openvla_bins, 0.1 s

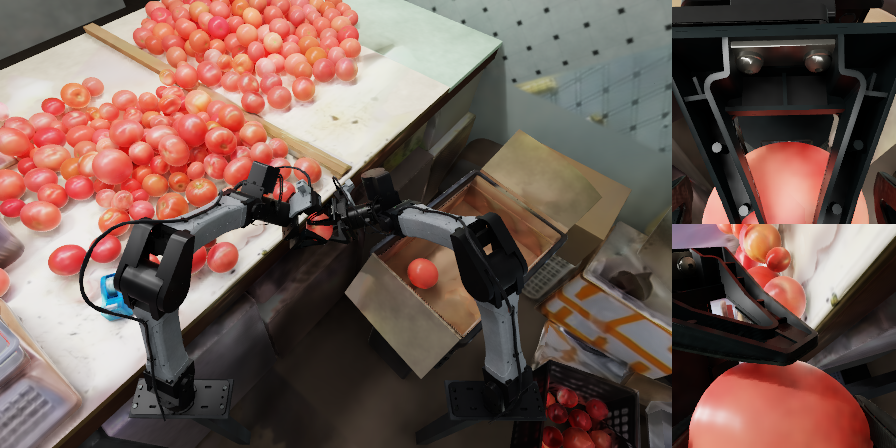R -45 9 960, -95 24 21, 31 53 79, 65. L -39 1 955, 85 24 47, 8 82 -57, 91. Camera 923, 2 -57 -82

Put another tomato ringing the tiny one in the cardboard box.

137 128 128 129 131 124 164 117 128 127 124 120 121 239
